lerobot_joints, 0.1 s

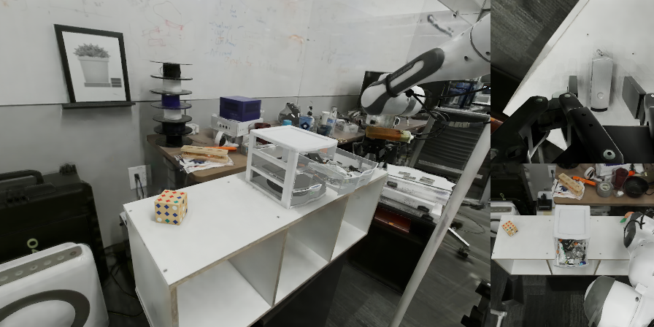R joints -27 52 -7 -74 5 125 16, 632 -388 18, -2 1 -100, 77 63 -1, 47. Camera 271 538 365, 70 -59 -39, -62 -78 8
{"j1.pos": -26.6, "j2.pos": 51.9, "j3.pos": -6.8, "j4.pos": -73.7, "j5.pos": 5.3, "j6.pos": 125.1, "j7.pos": 16.4, "grip.pos": 53}

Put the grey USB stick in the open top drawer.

{"j1.pos": -26.9, "j2.pos": 52.2, "j3.pos": -6.4, "j4.pos": -74.7, "j5.pos": 5.6, "j6.pos": 127.7, "j7.pos": 15.6, "grip.pos": 52}
